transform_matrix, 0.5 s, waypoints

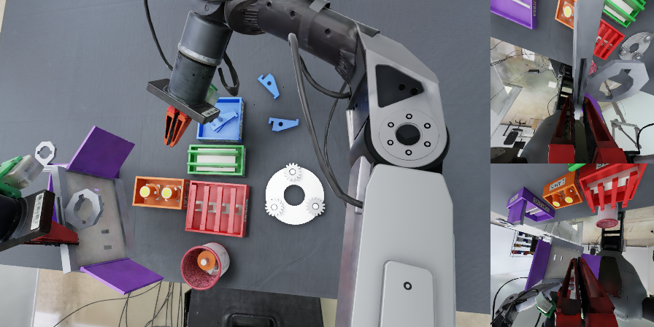R 399 -1 259, -69 50 -52, -53 -84 -11, 0. L 240 107 347, -32 -11 -94, 34 -94 0, 12. Camera 297 -210 676, 13 19 -97, 1 -98 -19
right matrix: 0.491 -0.532 -0.690 0.399 -0.202 -0.840 0.504 -0.001 -0.848 -0.108 -0.520 0.259; gripper: 0.000
left matrix: 0.887 0.336 -0.317 0.240 0.315 -0.942 -0.115 0.107 -0.337 0.002 -0.941 0.347; gripper: 0.012

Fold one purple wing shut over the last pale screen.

right matrix: -0.022 -0.788 -0.615 0.409 -0.035 -0.614 0.789 0.057 -0.999 0.039 -0.014 0.307
left matrix: 0.907 0.271 -0.322 0.210 0.256 -0.962 -0.091 0.086 -0.334 0.000 -0.943 0.366; gripper: 0.000
